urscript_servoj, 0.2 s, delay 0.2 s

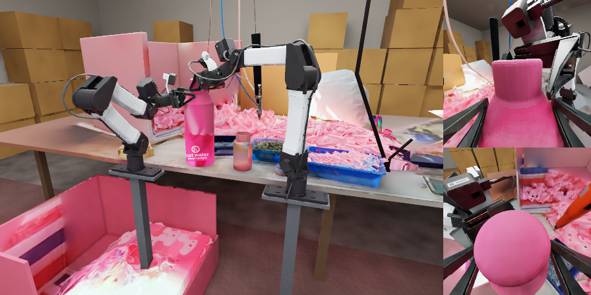R joints 59 88 87 -27 -12 -4, 208 112 331, 25 84 -47, 95 -30 -4, 96. L joints -5 47 14 58 63 -21, 199 140 304, 33 -93 19, -94 -34 -2, 96. Camera -813 -326 447, 90 30 -32, 32 -95 0
servoj([1.0369, 1.5427, 1.5140, -0.4758, -0.2163, -0.0767]) # right
rq_move(5) # right
servoj([-0.0873, 0.8179, 0.2439, 1.0063, 1.1021, -0.3696]) # left
rq_move(6) # left

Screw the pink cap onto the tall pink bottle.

servoj([1.0371, 1.5332, 1.5246, -0.4364, -0.2372, -0.0723]) # right
rq_move(29) # right
servoj([-0.0815, 0.8230, 0.2457, 0.9808, 1.1187, -0.3663]) # left
rq_move(23) # left
